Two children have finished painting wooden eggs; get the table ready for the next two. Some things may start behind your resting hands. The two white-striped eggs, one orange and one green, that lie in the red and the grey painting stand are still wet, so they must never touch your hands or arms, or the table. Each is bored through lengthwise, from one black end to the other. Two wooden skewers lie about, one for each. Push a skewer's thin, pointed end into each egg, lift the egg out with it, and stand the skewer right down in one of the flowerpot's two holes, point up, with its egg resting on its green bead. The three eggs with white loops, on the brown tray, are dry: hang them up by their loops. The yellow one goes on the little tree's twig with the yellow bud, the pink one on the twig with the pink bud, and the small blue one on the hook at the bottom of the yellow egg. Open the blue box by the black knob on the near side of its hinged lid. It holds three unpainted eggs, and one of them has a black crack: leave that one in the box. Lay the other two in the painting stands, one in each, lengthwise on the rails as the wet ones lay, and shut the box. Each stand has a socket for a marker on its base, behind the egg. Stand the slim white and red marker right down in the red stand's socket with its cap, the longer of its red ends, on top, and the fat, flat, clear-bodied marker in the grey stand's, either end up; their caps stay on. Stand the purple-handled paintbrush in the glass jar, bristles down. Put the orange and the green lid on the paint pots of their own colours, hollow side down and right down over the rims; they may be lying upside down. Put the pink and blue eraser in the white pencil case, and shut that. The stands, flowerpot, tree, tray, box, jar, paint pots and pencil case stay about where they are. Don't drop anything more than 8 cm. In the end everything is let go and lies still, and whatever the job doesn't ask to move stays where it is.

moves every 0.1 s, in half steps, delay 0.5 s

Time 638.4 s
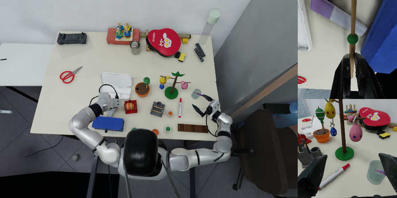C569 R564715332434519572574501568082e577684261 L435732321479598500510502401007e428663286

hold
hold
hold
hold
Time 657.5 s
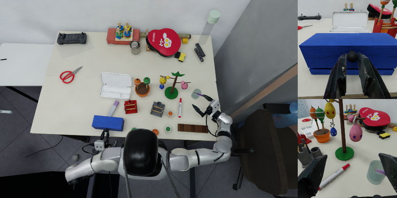C569 R564715332434519572574501568082e577684261 L438735293508506600600500492016e416697238

L503468538498498498500e496470526
L503472538496498498500
L503474542496498498500
L503476544498498498500
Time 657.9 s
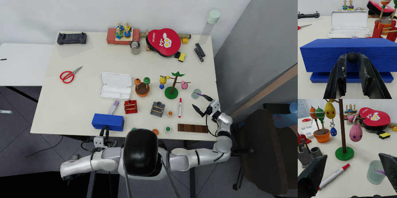C569 R564715332434519572574501568082e577684261 L438731296508512599600500491016e413690243

L503480544496498498500
L503484542496498500500
L503486542494498500500
L503490542494498500500
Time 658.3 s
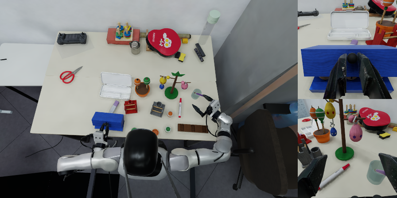C569 R564715332434519572574501568082e577684261 L439727301508517598600500492016e412684248

L503492542494500500500
L503494542494500500500
L503498542494500500500
L503500542494498500500
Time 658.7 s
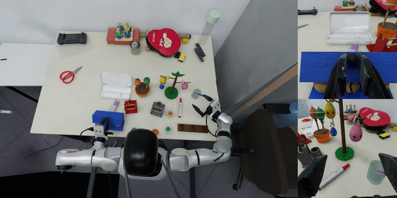C569 R564715332434519572574501568082e577684261 L440725308508521597600499492016e412680254

L503502536496498500500
L502502530496500502500
L499502520
L499502514
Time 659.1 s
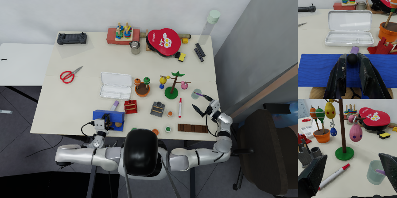C569 R564715332434519572574501568082e577684261 L440724315508527596600499492016e413677257

L499500510500500502517
L501500508500500502517
L501492508504500500511
L503488508
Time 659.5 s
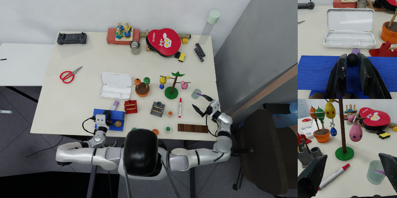C569 R564715332434519572574501568082e577684261 L441725319507530595600499493016e413677258

L503488508
L503488508
L503488508
L500488494
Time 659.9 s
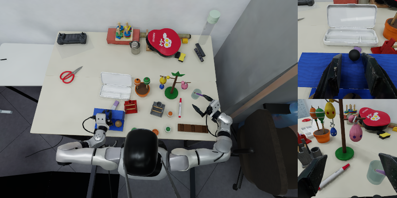C569 R564715332434519572574501568082e577684261 L440727320506533594600499494032e413677258

L499490482
L498492476502500502500
L501496484
L501496486
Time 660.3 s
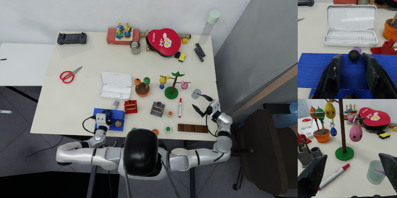C569 R564715332434519572574501568082e577684261 L440726320506532595600499494032e413677258

L499498484
L499498480
L499496480
L499496480
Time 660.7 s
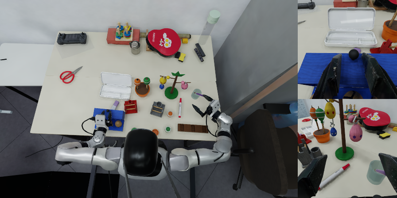C569 R564715332434519572574501568082e577684261 L440725318507530595600500493032e414676259

L499500486
L499502490
L500504494
L500504494
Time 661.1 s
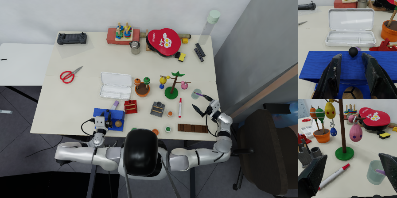C569 R564715332434519572574501568082e577684261 L440724315507530595600500493032e414674259

L500504494
L500504494
L500504496
hold
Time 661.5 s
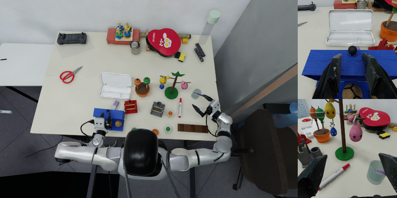C569 R564715332434519572574501568082e577684261 L440723314507529595600500493032e414673260

hold
hold
L518506477498500502515
L537510453498502502515
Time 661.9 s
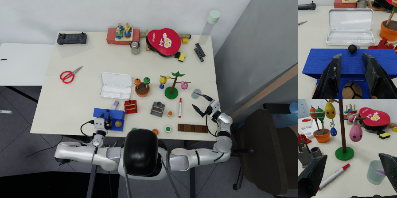C569 R564715332434519572574501568082e577684261 L440723313507530595600500493032e414673260

L535508459500504502509
L535516459502506506507
L539528455503508512506
L540540449503508518500
L533542456504510522500
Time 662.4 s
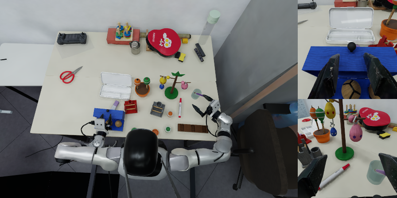C569 R564715332434519572574501568082e577684261 L441724311506531595600500494042e414674259

L523538464503510520500
L514528475501508516500
L511524485501506512500
L509524489503504510500
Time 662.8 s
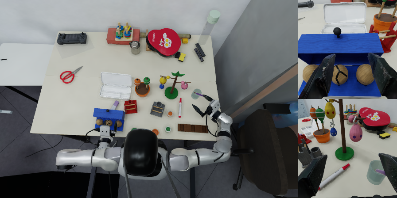C569 R564715332434519572574501568082e577684261 L447728303507529595600503492052e412682252

L509526491501502510500
L507522489501502510500
L507520491499502508500
L505518492500502506500
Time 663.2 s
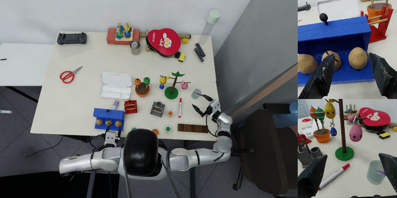C569 R564715332434519572574501568082e577684261 L451734298508528596598513488052e413690245

L506518494500502506500
L507518491500502506500
L506512494
L504506496
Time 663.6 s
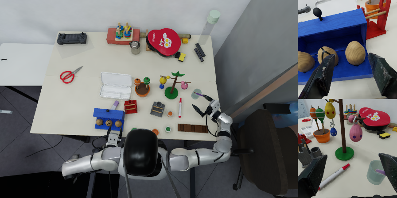C569 R564715332434519572574501568082e577684261 L452738297507527596597519488052e414694243

L502502498
L502502498
L502502498
L504502498
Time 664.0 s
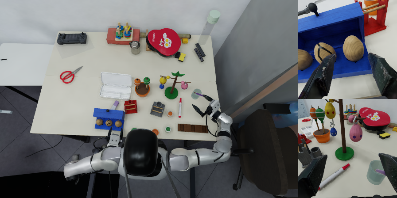C569 R564715332434519572574501568082e577684261 L453740296506526596597523487052e415697241

hold
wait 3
L503502512
L504508524
L502512532
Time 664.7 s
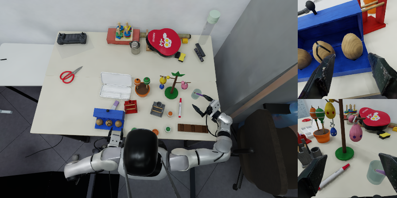C569 R564715332434519572574501568082e577684261 L453741296507527596596523487052e415697241

L498516532
L496514528498498504500
L496512524
L495508518
L495506514
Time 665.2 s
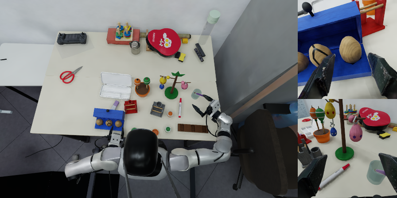C569 R564715332434519572574501568082e577684261 L454741298508526596596522486052e415698242

L495504508500498502460
L494502506500498502460
L498504502498500500460
L500504502498500500460
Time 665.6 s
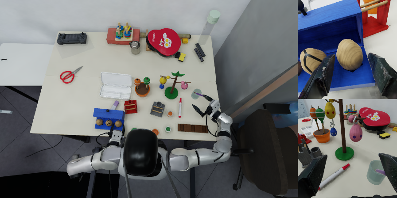C569 R564715332434519572574501568082e577684261 L455743303507527596596523486052e416701243

L500502502498500500460
L500486502
L500472502
L500458504
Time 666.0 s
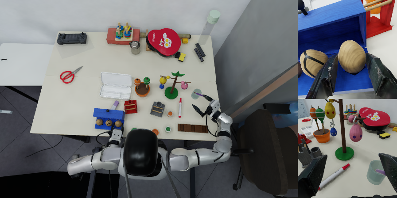C569 R564715332434519572574501568082e577684261 L454743304506526596596524488041e416702244

L496452506
L496466504
L498482504
L498492504
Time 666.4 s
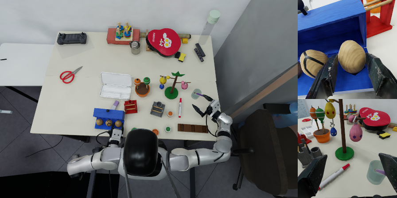C569 R564715332434519572574501568082e577684261 L454743304507528596596524486041e415701244

L496494504
L496494502
L496496504
L498496502
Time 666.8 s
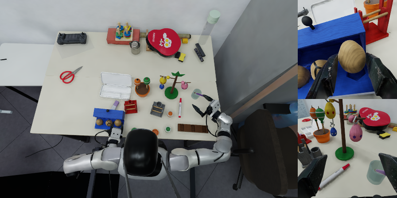C569 R564715332434519572574501568082e577684261 L455737304507528596596524486041e414696246

hold
hold
hold
hold
